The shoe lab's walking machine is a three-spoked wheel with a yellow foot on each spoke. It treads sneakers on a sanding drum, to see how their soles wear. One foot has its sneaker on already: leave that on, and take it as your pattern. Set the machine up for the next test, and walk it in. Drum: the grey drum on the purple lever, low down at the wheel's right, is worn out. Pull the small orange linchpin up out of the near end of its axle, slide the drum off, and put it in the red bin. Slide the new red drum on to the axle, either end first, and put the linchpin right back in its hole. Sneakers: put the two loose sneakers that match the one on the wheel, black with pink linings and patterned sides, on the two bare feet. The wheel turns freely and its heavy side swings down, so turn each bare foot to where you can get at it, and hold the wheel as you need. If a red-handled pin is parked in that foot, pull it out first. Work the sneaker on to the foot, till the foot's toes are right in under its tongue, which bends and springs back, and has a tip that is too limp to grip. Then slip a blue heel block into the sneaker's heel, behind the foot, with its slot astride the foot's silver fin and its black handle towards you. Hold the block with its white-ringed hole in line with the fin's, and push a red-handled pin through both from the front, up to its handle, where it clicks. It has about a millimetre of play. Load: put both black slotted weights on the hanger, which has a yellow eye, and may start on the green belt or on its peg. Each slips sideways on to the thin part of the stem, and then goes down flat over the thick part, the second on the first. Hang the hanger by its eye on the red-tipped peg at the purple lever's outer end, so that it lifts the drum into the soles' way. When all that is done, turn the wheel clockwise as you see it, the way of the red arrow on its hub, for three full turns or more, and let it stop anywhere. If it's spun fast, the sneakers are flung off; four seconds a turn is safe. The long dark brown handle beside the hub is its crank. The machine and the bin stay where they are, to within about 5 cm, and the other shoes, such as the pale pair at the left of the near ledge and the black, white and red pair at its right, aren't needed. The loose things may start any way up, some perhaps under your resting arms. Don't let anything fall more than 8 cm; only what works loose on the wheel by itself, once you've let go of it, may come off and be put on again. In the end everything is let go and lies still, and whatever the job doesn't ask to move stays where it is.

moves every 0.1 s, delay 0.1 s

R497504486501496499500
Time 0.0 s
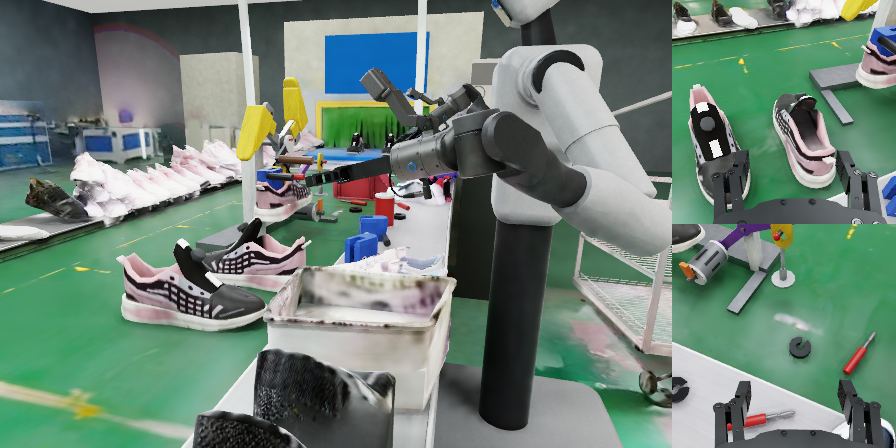C515 R554530642420559489486500599072e662534613 L496529434422526557559501580073e619542418

R494508473502491497500
R491513456503486495500e509486509
R489515447503484494500e509481513
R490519443503482494500
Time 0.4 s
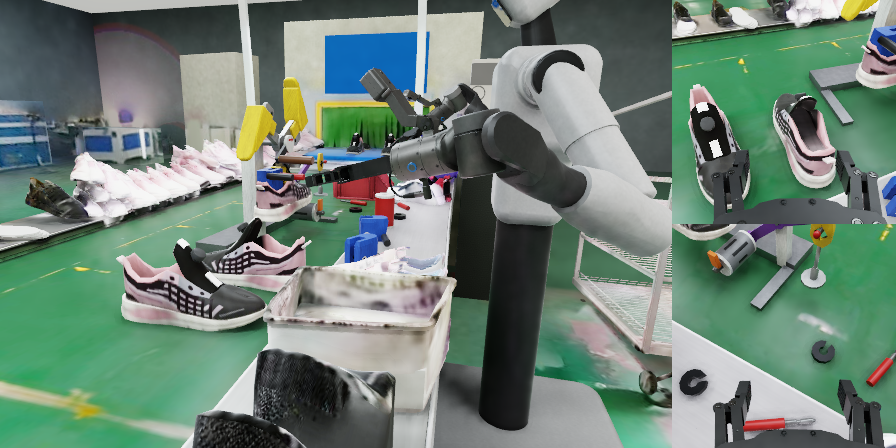C515 R550534627426563478470498595072e663530615 L496529434422526557559501580073e619542418

R489518443503482495500
R488517443502482496500
R488515443502481497500e488479523
R489515444502481497500e484476526
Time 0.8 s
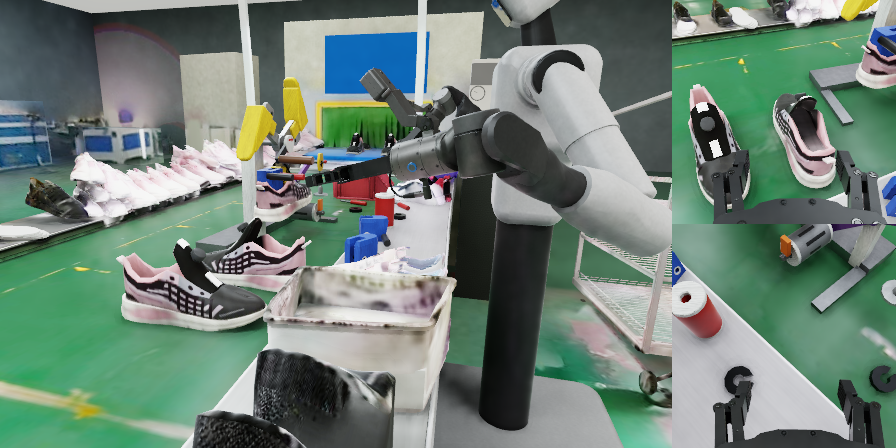C515 R546540606436568464449497586072e661526621 L496529434422526557559501580073e619542418

R490517445502481496500
R489516444501481497500
R489516445501481498500
R491514451500484499500
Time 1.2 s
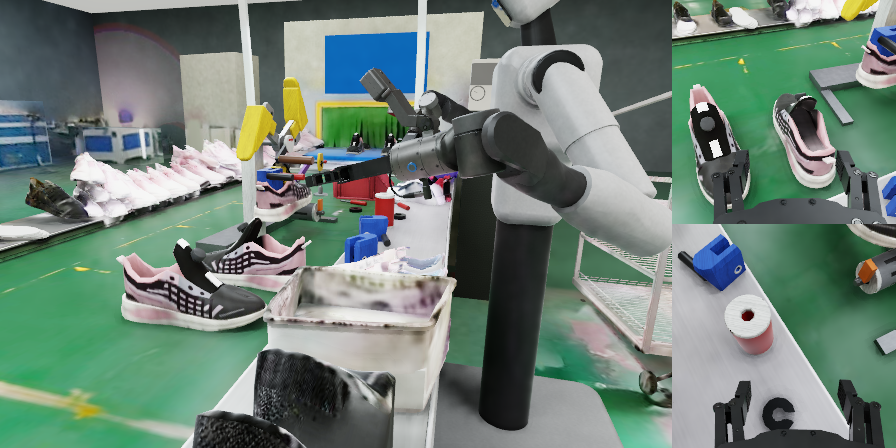C515 R541548580452571448425498567072e649519630 L496529434422526557559501580073e619542418

R491512459500486499500
R493507470499490499500
R495504479499493500500
R497502490500497500500
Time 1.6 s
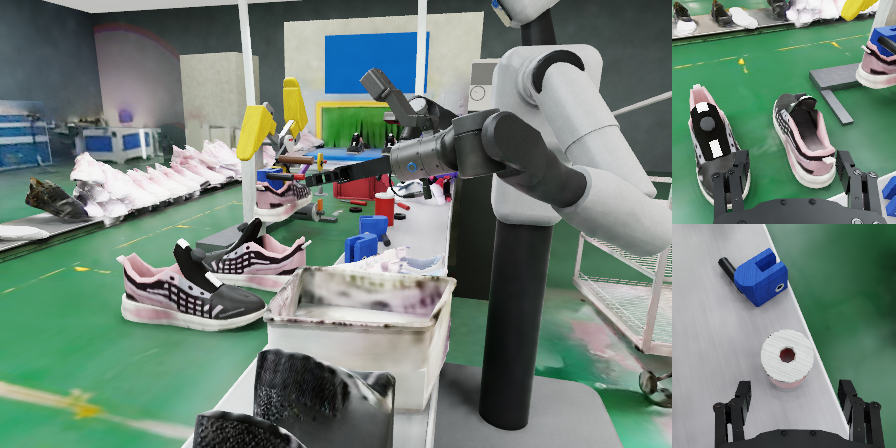C515 R539551568461571442417499556072e639521631 L496529434422526557559501580073e619542418

R499501496
hold
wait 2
R498507497500497500500
R496513495500494500500
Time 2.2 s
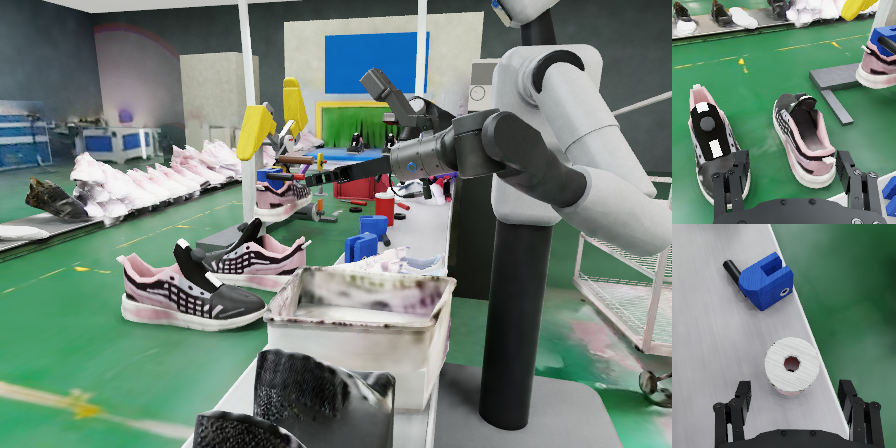C515 R539552566462571441415499553072e636523631 L496529434422526557559501580073e619542418

R494520492500492499500
R493524490500492499500
R494524489499495499500
R495523489
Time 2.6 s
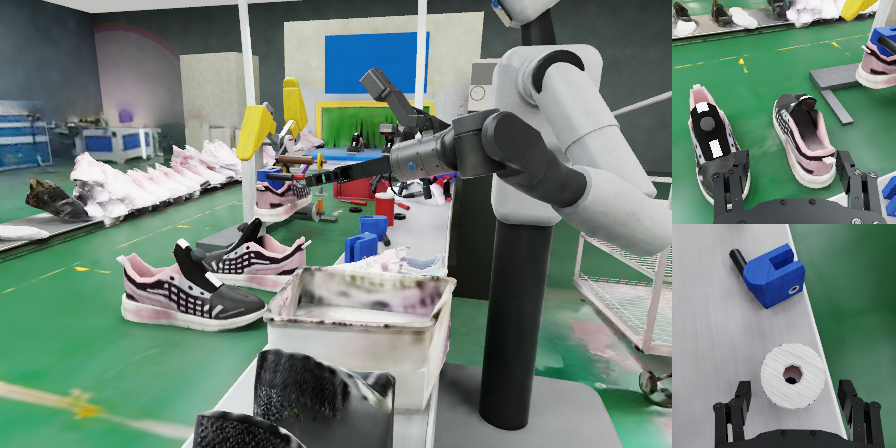C515 R536560563469572438410500545072e631525629 L496529434422526557559501580073e619542418

R496517491
R498513493e496501500
R499507497500499500460e498497502
R500503500500499500460
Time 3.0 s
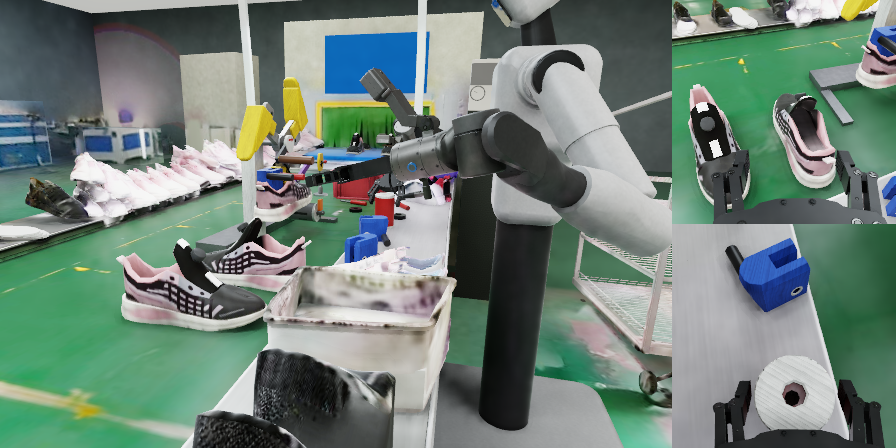C515 R535567559469571437410500544066e629528628 L496529434422526557559501580073e619542418

R500500501500500500460
R500500501500500500460
R500500501500500500460
R500501501500500500460
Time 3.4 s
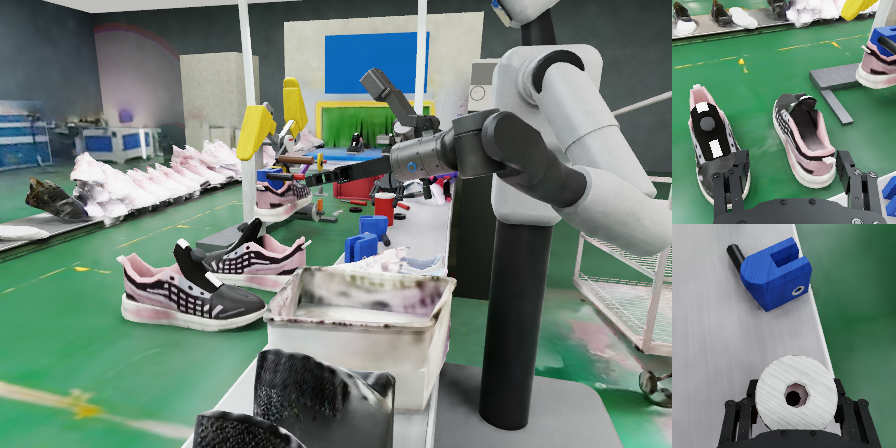C515 R535567559470571437410500543056e629527628 L496529434422526557559501580073e619542418

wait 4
R501491501
R501481501
R496472508501502501490
R493470515501503502490
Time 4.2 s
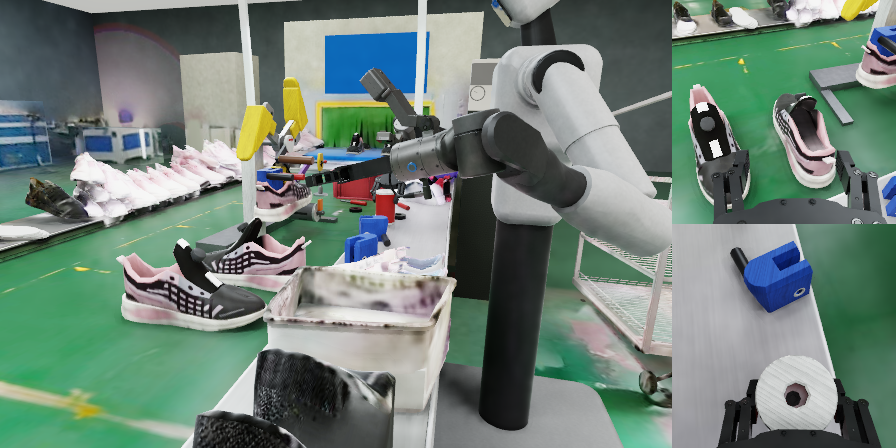C515 R535563560470572437410501544056e629526629 L496529434422526557559501580073e619542418

R487479533500506503490
R482489547499509502490
R481494555498511500490
R482493554497511499490
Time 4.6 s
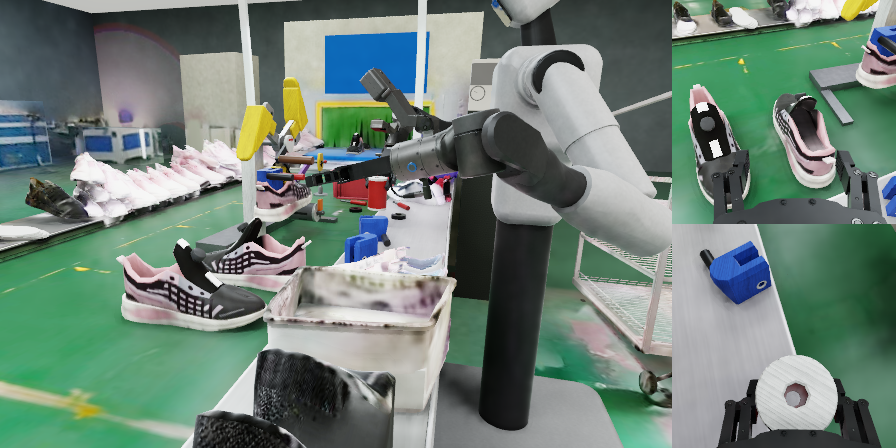C515 R530556575463571440415500552056e631522632 L496529434422526557559501580073e619542418

R484495555499512499490
R486495556501512500490e505485508
R488500555502510502490e507486507
R490507556503509503490
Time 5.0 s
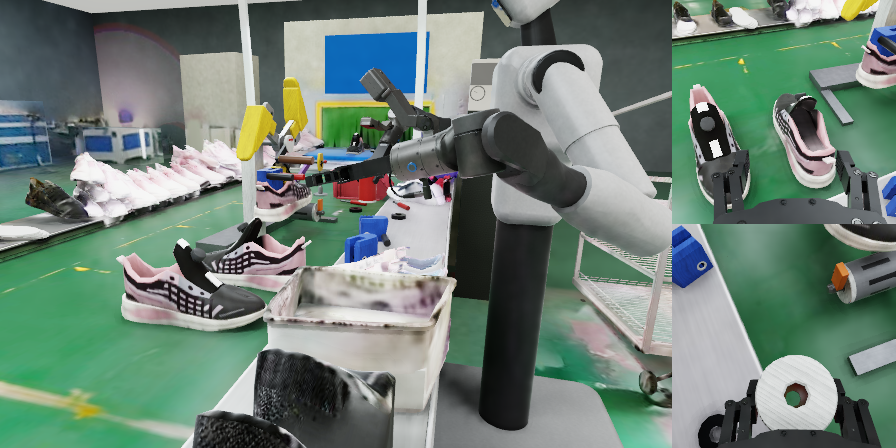C515 R523555597454570446424501565056e632518634 L496529434422526557559501580073e619542418

R492514545501507501490
R492518537500504499490
R493515523
R494510514499501499490
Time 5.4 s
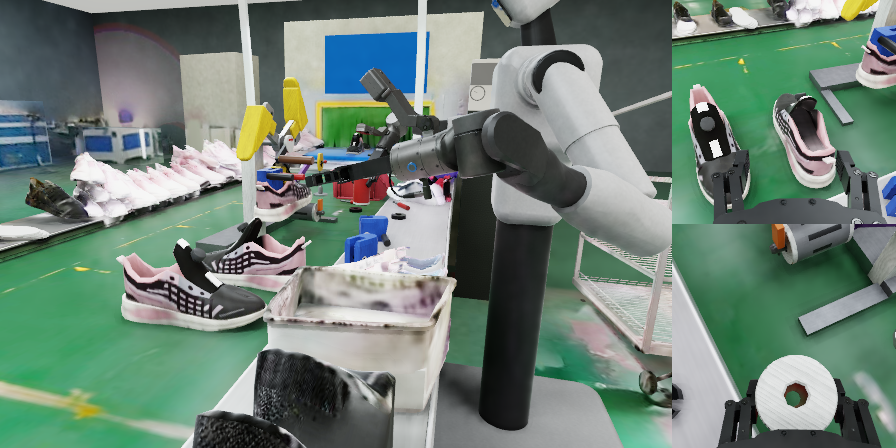C515 R520562615450571451429499571056e632517634 L496529434422526557559501580073e619542418

R497504506
R498500501
R498498499
R498497498
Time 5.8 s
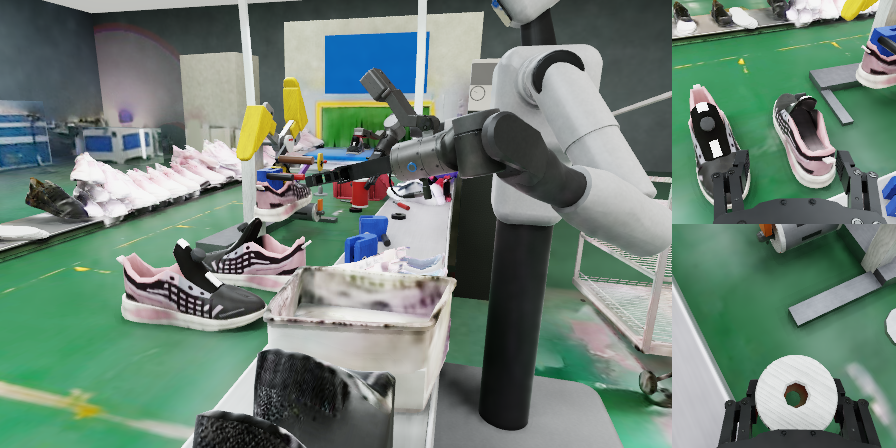C515 R519564618450572451430500572056e630517634 L496529434422526557559501580073e619542418

R499497498e501496502
R499498498
R499498500
R499497499
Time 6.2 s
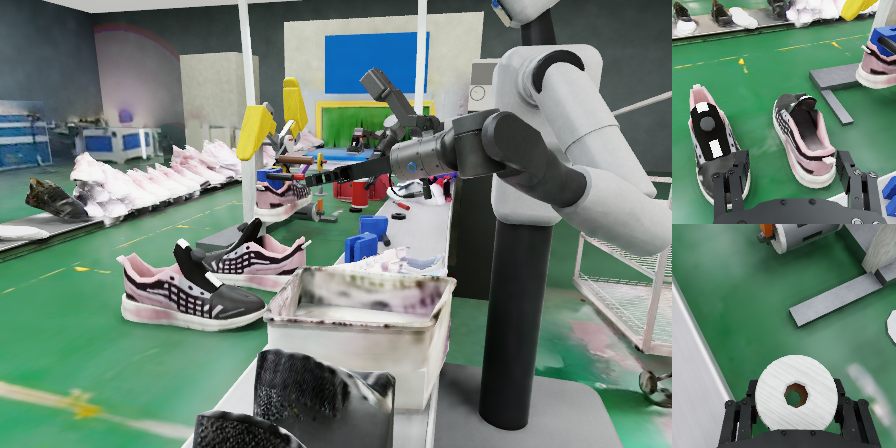C515 R519564617450571451430500572056e630517634 L496529434422526557559501580073e619542418

R499497499
R499498499
R499498499
R499498499
R499498499
R498505499499500504490
R497514498498500506490
R499521498497500505490
R499520498496500506490
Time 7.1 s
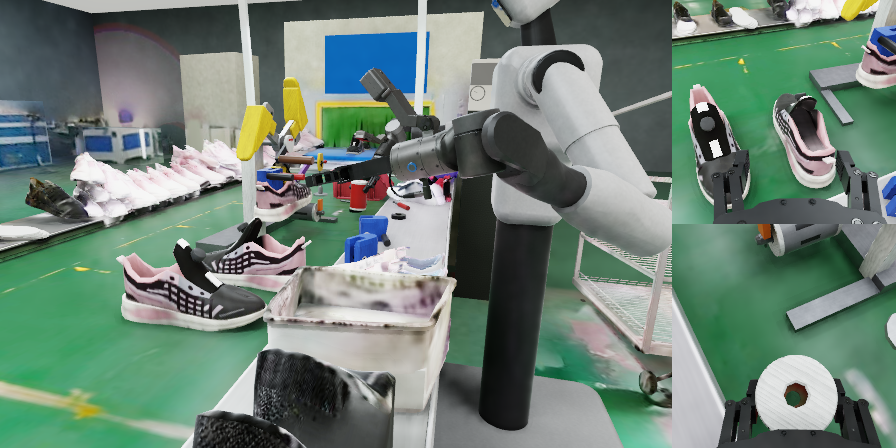C515 R518567617446568450430497571056e631518633 L496529434422526557559501580073e619542418

R499515499497500505490
R500513499498500503490
R499505499
hold
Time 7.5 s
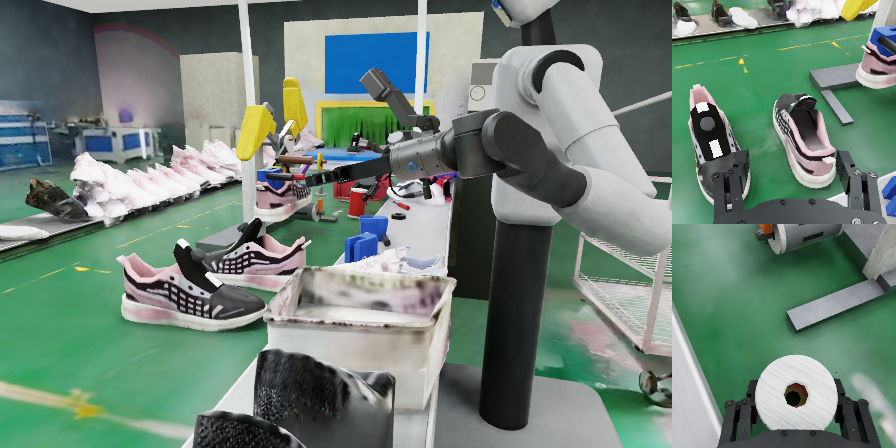C515 R518573616442562447430495571056e632521632 L496529434422526557559501580073e619542418

hold
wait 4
R498502500500500496490 L503500511499506495500
R495502500499500492490 L505500521498511490500
R495501500500500493490 L507500534496516486492
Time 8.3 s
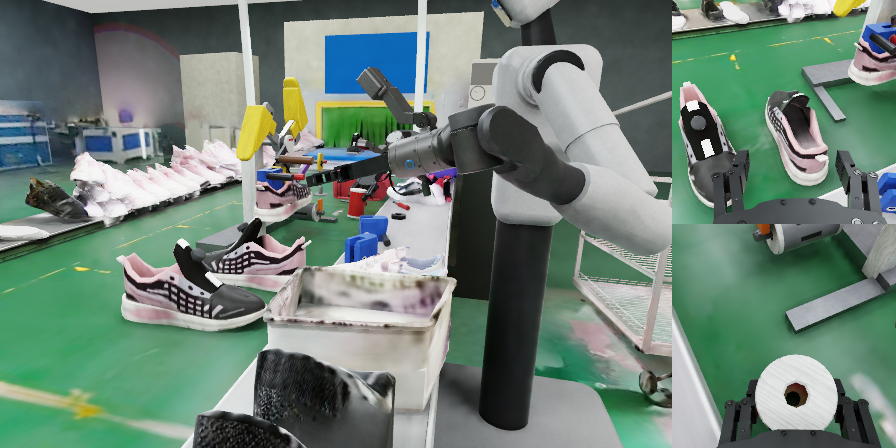C515 R517573616444564447430498571056e631522632 L497529437427530561564498577073e616539414

R496501500500500495490 L509501543495520482492
R498500500500499497517 L505499552494518482488e462459460
R499500500500499499517 L501498556494514483492e456458468
R503492503500500500514 L501502560493509485489
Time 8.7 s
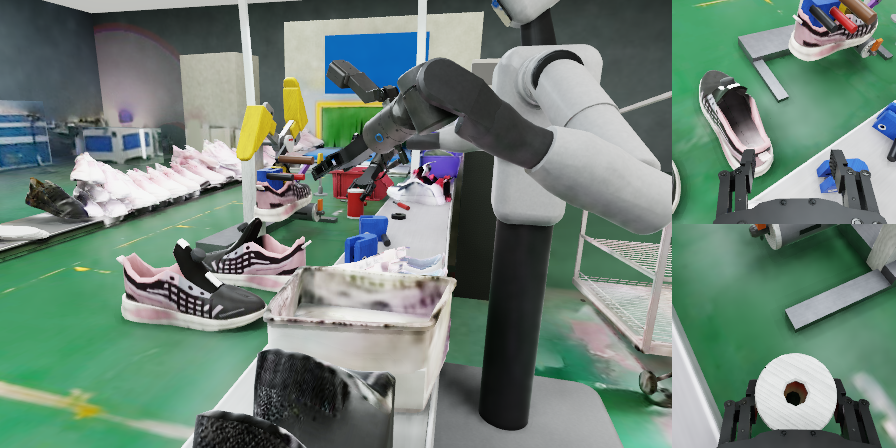C515 R516574616448567447430502571062e627521632 L499528456453549574578484560061e603528401

R506483507e508485509 L499501561493506489493
R511471513e513478512 L500502564495503493490
R515465516 L498503564497500496493e459498509
R524468501501505503500 L501505566499499500490e468500510
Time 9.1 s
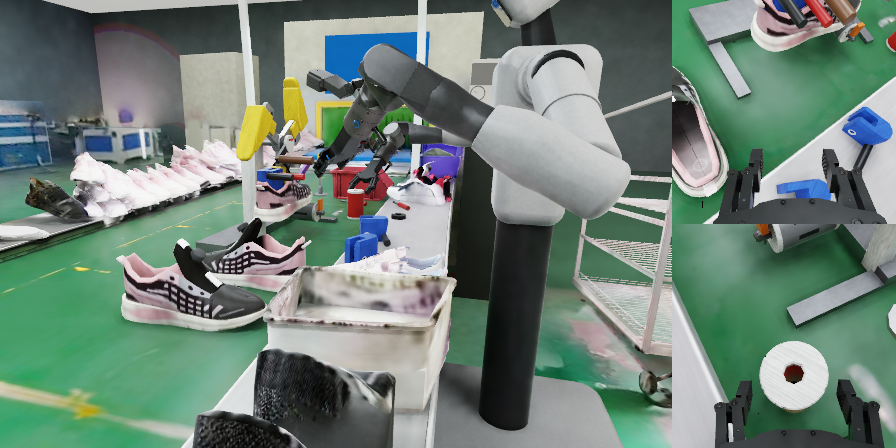C515 R519566619449567447430503571071e631515635 L498531480466561572577475558049e585523400

R532474486502511506500 L501512563498496502493
R531490473502512506500 L505515567500495504495
R518498471501509505500 L506507544501498503500e487514517
R514502462500508505500 L507507542502498503500e490508513
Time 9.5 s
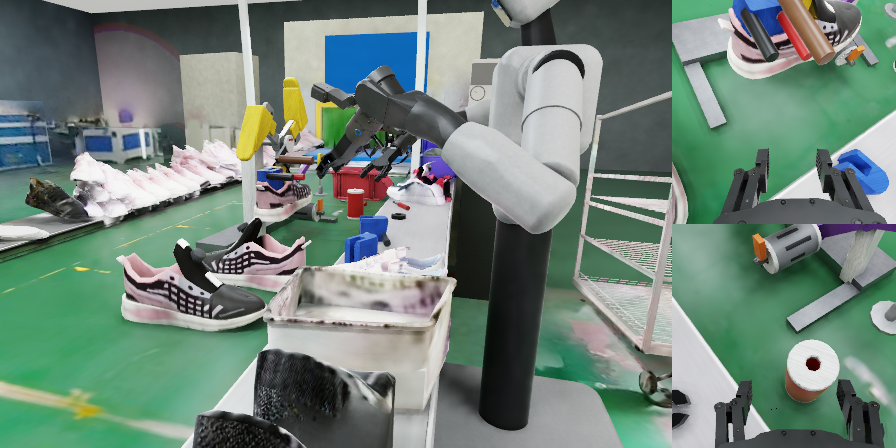C515 R528557615433561458444496582071e648496638 L498535504459561568574478564040e576531409

R512501472500509504500 L499508523499496503500
R512515461497512504500e498486500 L510512540503498503500
R501516450493519512500e514545500 L503517549502493508500e495519525
R491515438489518516500 L512524563503494508500e495523533
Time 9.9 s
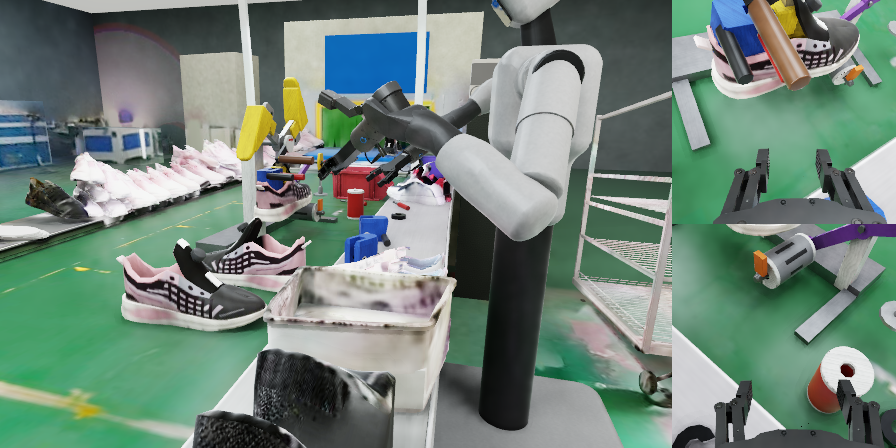C515 R530559603419552472463491592071e648481638 L497540517449557565570482570040e573536416

R483516440488517516500 L511525561502494509500
R475512456490514513500e511608459 L513527562502494508500
R470506467493510509500e500586455 L511528561501494507500
R473500486497508507500 L509528562500494506500
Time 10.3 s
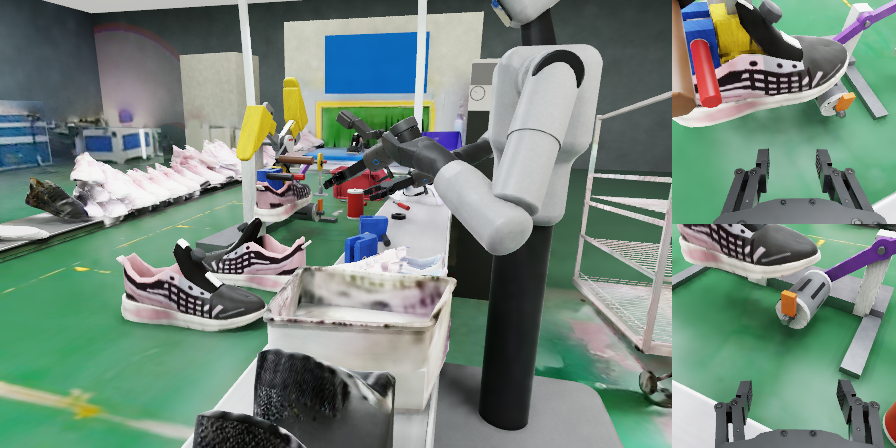C515 R522565582406532487485498599071e653519629 L498549540434547559563491577040e572546432

R479498488498504505500 L506528561499494506500
R489499495499502502500 L506524554498495505500e506513555
R496499498 L504521546497495504500e507508550
L503516533498496502500
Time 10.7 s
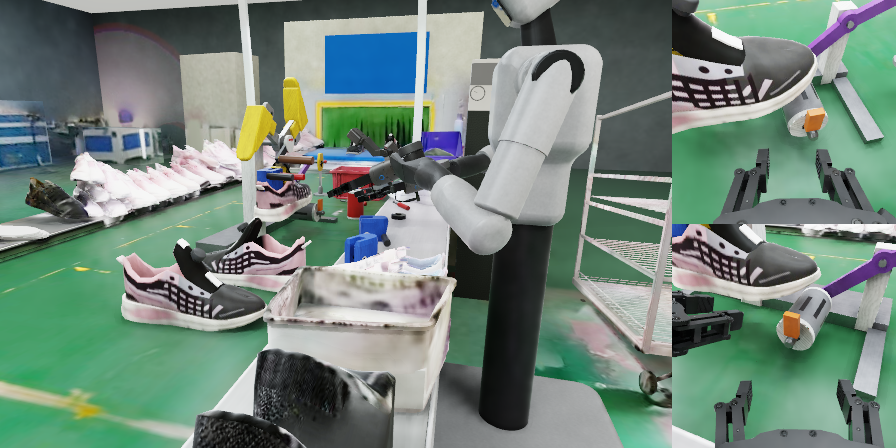C515 R516565579404526492492500600071e650532621 L499559563425541551556498583040e573552453

L502511523499498501500
R499498500 L500504510
R499498500 L500501504
hold
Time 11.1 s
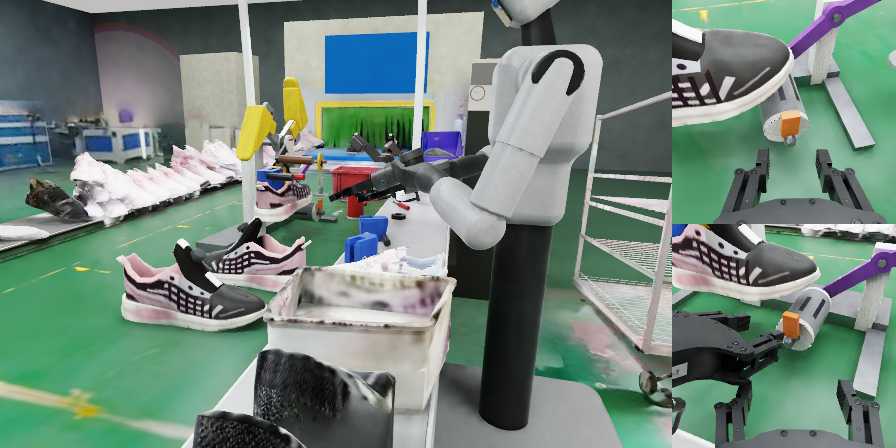C515 R516565579404526492492500600071e650532621 L500563570423541549553500585040e573553463

hold
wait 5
L493504504
L486507509
L478511513
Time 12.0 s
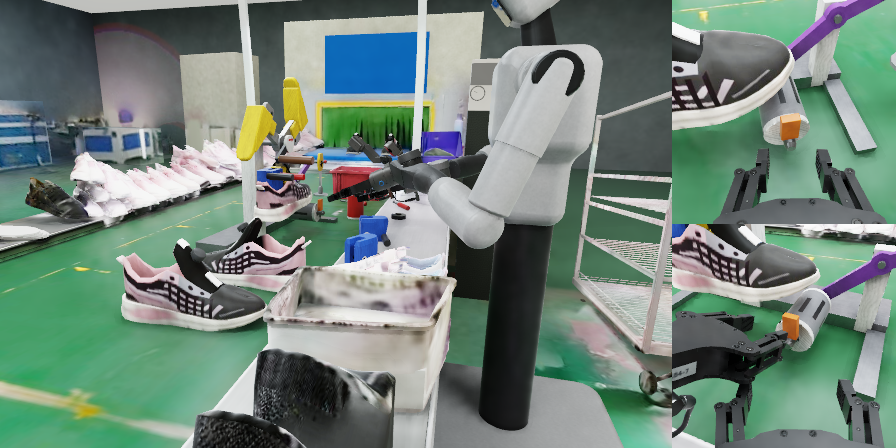C515 R515564579404526492491500600071e650532621 L498564572423541549553500585040e572552464

L474512515
L478510512
L484507509
L492503504500500500461e490494502
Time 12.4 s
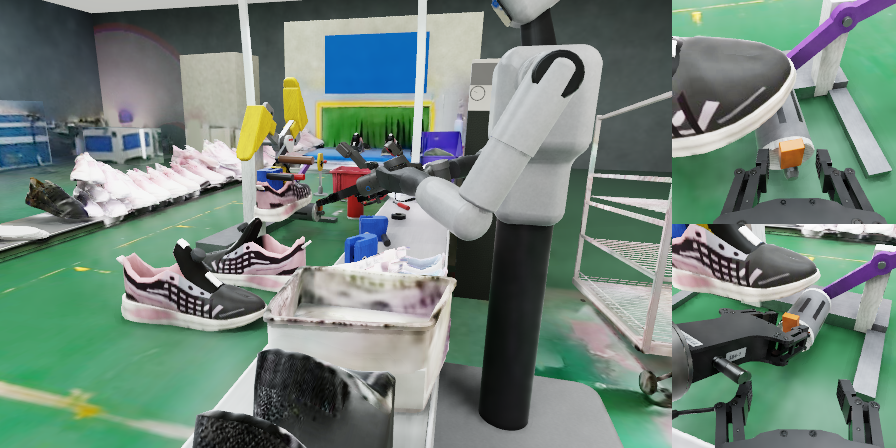C515 R515564579404526492491500600071e650532621 L490569577423541549553500585040e568550469

L497501500500500500461e492496499
L498500499500500501475
L499501499500500500480
L499501499500500500480
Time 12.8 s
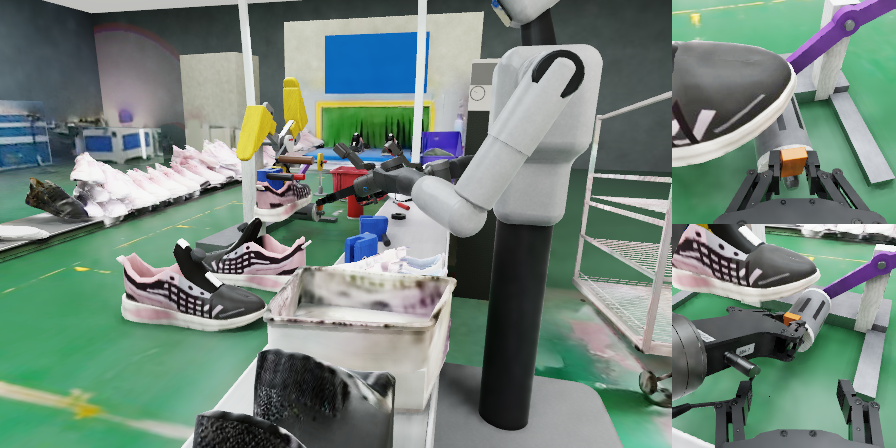C515 R515564579404526492491500600071e650532621 L488569578422540549553500585021e566549470

L500501499500500500480
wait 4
R513498507502506504500 L499495499
R527496514504512507500 L499490499
R536501518499518502500 L499484499
R537501523493522499500 L499481500
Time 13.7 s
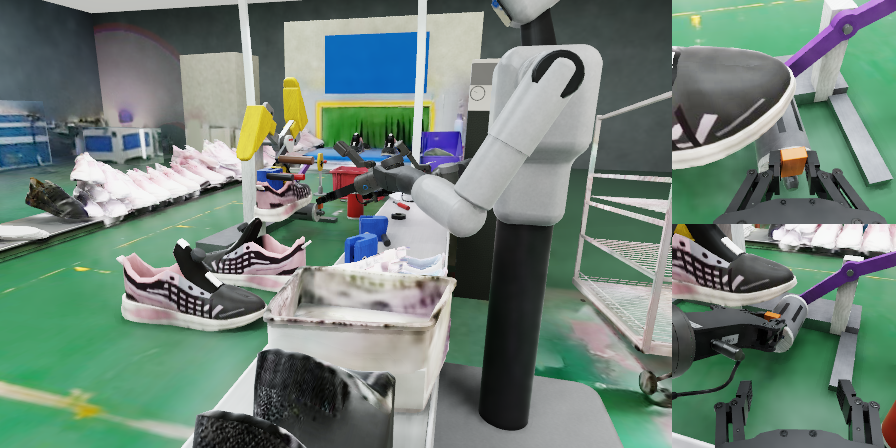C515 R522563584402520505505497600071e654532619 L489567578423540549553500585021e566548470

R515509514488518492500 L499480500e490494500
R494522504484512484500 L499479500e489493500
R470521492488507486500e473539469 L499482500
R456521484494502490500e457542465 L500487501
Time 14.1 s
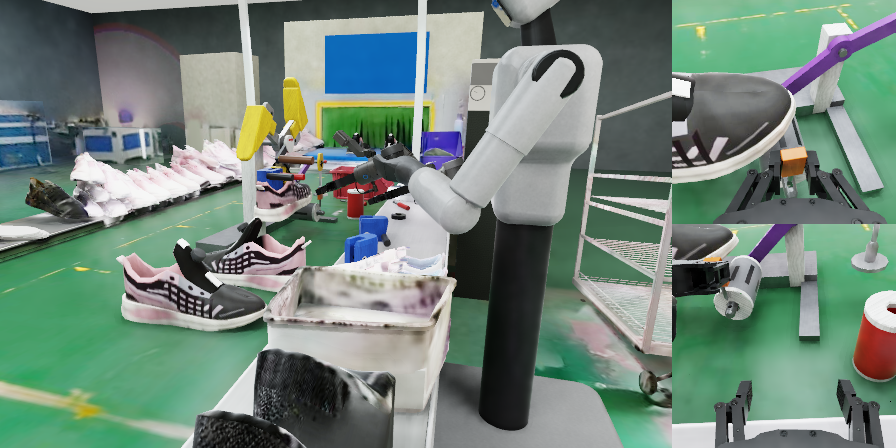C515 R526570587410539522527510596071e655537612 L488559578423540549553500585020e563547469

R449516479499501494500 L506492492499507500490
R447508478504502497500 L513494484498513501490
R452495478506503501500 L506500466497519501490
R459488482507503503500 L502505458497524499490
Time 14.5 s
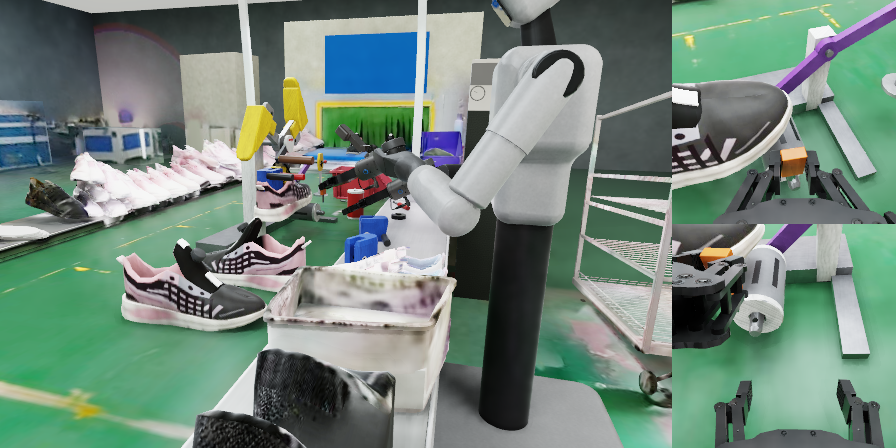C515 R506575579415546525531506595071e636551599 L492557574430541559565501576020e560545459

R471490487506502503500 L492504444498521501490
R480493491505502502500e480505482 L491502442500518502490
R491497496e491503488 L494505447500514501490
R497500498 L496505454500511500490
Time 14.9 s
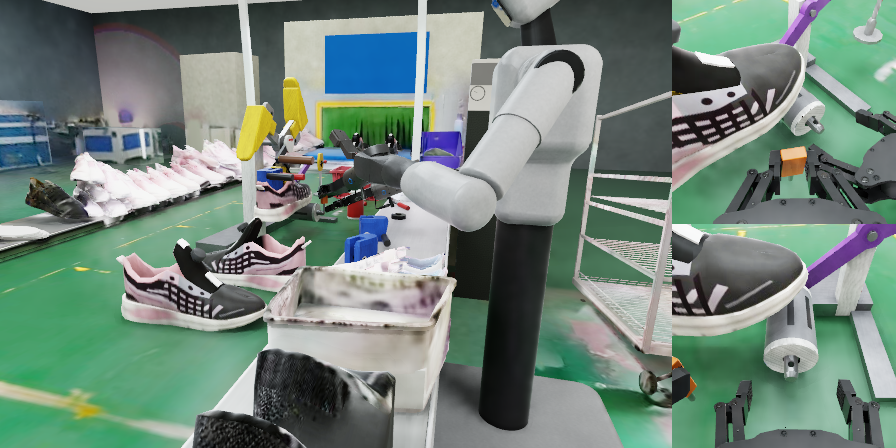C515 R496571574414540531533500594071e624554591 L492559554452542577585502552020e557535430

L499504468500508499490
L498505477500505498490
L499502489e505499494
L497501495e504503499
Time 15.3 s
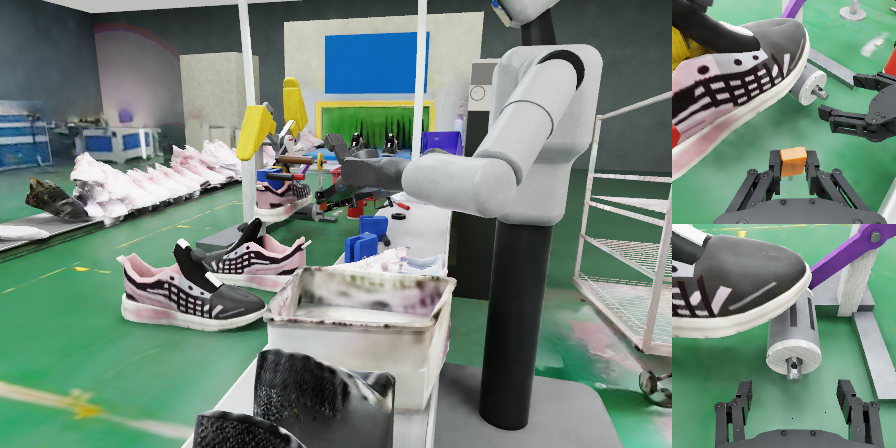C515 R495572574414540531534500594071e624554590 L492561542462542582591500542020e559528418

hold
hold
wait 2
R492503503
R484506506
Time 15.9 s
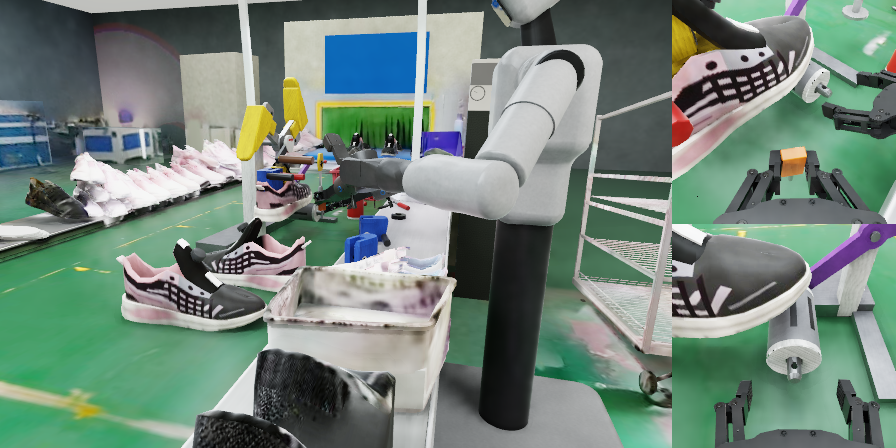C515 R495572574414540531534500594071e623554590 L492561542462542582591500542020e560528418

R476510510
R472512512
R477510510
R484507507
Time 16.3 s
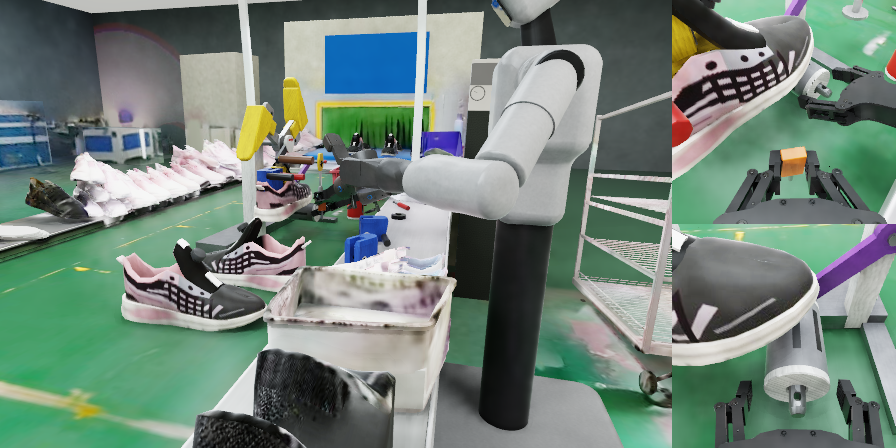C515 R485576577414540531534500594071e617553589 L492561542462542582591500542020e560528418

R492504503500500500460
R498502502500500500460
R500501501500500500460
R500500500500500500460
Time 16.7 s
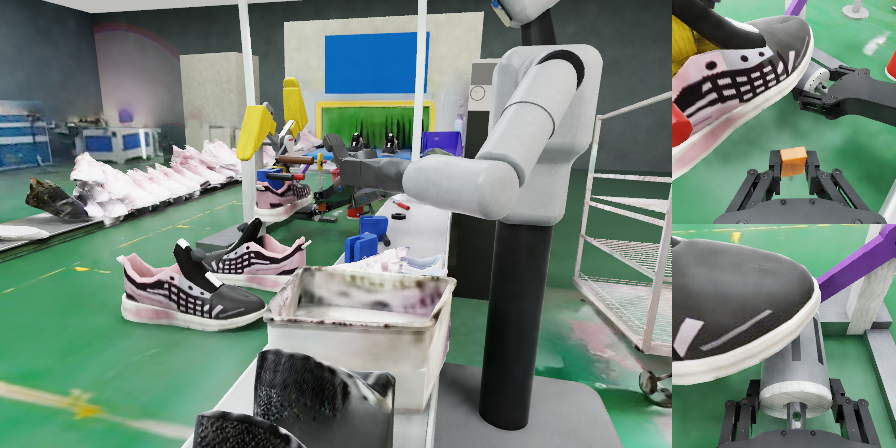C515 R482577579414540532534499594056e614553589 L492561542462542582591500542020e560528418

R500500500500500500460
R500500500500500500460
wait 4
R504499497
R508497494
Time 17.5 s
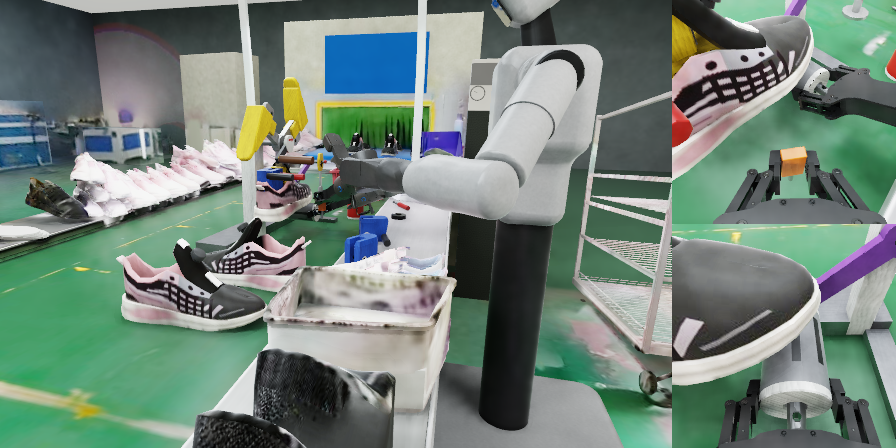C515 R482577579414540532534499594056e614553589 L492561542462542582591500542020e560528418

R514498492
R518499491
R521501492
R521501491
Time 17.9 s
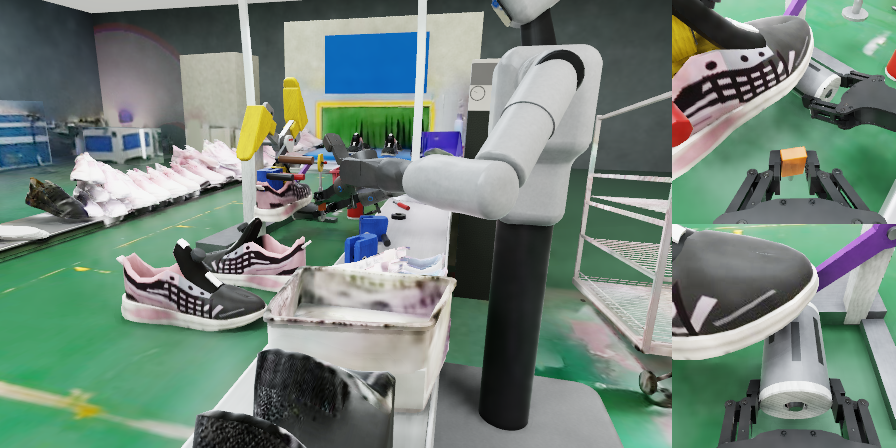C515 R488576576414540532535500594056e618554589 L492561542462542582591500542020e560528418

R521501491
R521500491
R521500492
R520500491
